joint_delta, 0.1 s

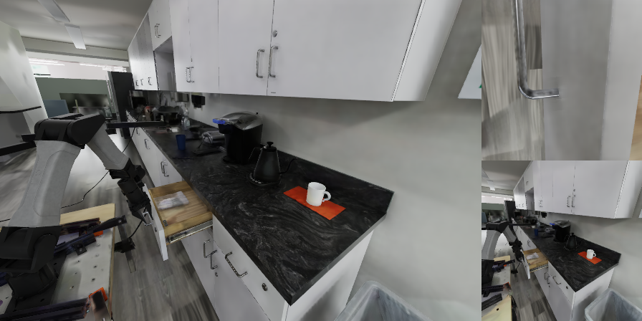R joints 57 127 67 -22 14 -36, 248 260 139, 28 -1 -96, 96 3 28, 26. Camera 230 -480 664, 51 78 -36, 84 -54 3

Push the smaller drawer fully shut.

R469541556528526457501
